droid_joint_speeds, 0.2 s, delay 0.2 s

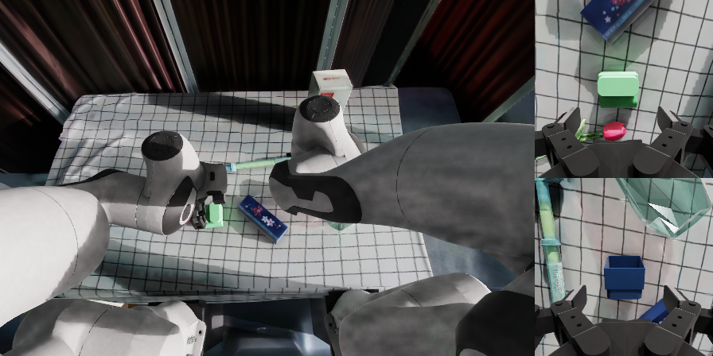R joints 16 -12 3 -161 -1 148 64, 347 -129 130, 0 -2 -100, -100 -3 0, 84. L joints -14 -18 -6 -171 -4 152 27, 299 150 114, -1 0 -100, -100 -4 1, 85. Camera 37 -19 868, 41 -1 -91, -5 -100 -1

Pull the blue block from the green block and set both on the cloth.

[0.00, 0.00, 0.00, 0.00, 0.00, 0.00, 0.00, 0.01, 0.00, 0.00, 0.00, 0.00, 0.00, 0.00, 0.00, 0.00]
